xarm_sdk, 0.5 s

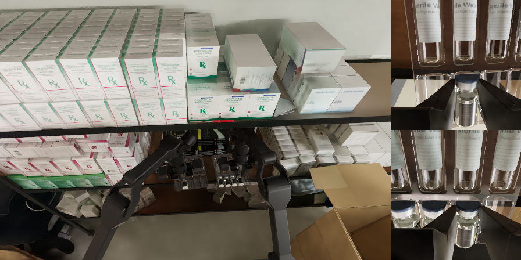R 386 -254 45, -29 -3 -96, 4 -100 2, 17. L 380 -9 44, -6 -14 -99, 9 -99 14, 16. Camera -44 -36 853, 66 -4 -75, -6 -100 0
right.set_servo_cartesian([385.7, -253.9, 44.8, 179.0, 16.7, 2.2])
right.set_gripper_position(168)
left.set_servo_cartesian([379.6, -8.7, 43.8, 172.1, 4.0, 4.9])
left.set_gripper_position(163)

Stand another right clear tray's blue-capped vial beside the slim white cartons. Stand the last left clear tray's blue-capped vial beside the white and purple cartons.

right.set_servo_cartesian([387.5, -254.5, 55.7, 179.2, 14.9, 2.1])
right.set_gripper_position(33)
left.set_servo_cartesian([380.3, -8.3, 55.0, 172.1, 2.4, 5.0])
left.set_gripper_position(12)
